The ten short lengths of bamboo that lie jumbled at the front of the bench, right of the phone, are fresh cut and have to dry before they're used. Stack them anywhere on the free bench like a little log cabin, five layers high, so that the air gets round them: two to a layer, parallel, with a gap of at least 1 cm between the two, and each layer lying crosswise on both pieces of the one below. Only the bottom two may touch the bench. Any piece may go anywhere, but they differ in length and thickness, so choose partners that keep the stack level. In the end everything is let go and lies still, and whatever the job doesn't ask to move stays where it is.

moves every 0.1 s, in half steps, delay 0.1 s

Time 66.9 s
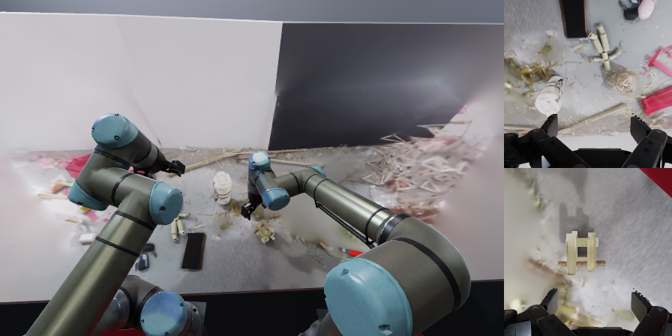C544 R510698382500600499426500432087 L432634381501589546400498506087

hold
hold
hold
hold
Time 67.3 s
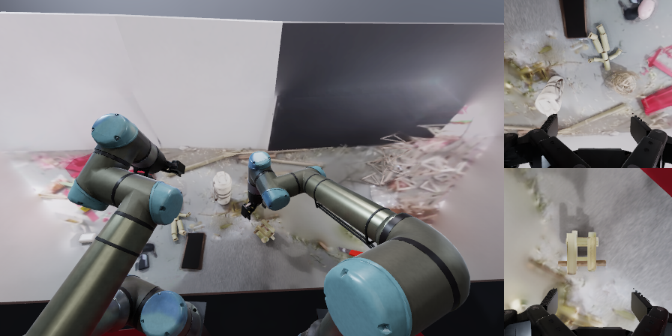C544 R510698382500600499426500433087 L432634381501589546400498506087

hold
hold
hold
hold
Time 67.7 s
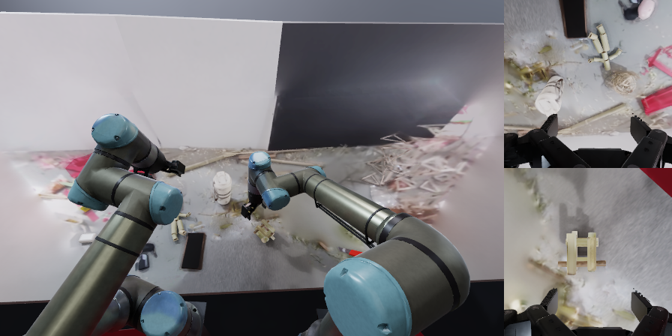C544 R510698382500600499426500433087 L432634381501589546400498506087

hold
hold
hold
hold
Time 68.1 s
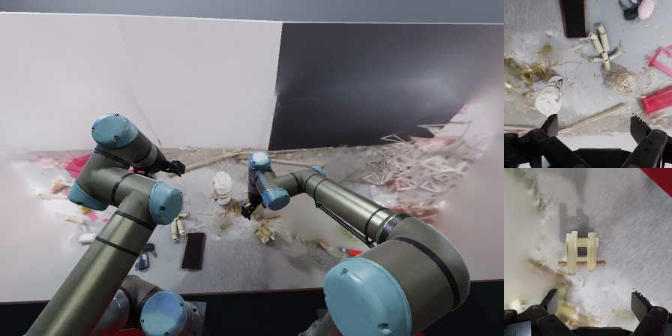C544 R510698382500600499426500433087 L432634381501589546400498506087

done
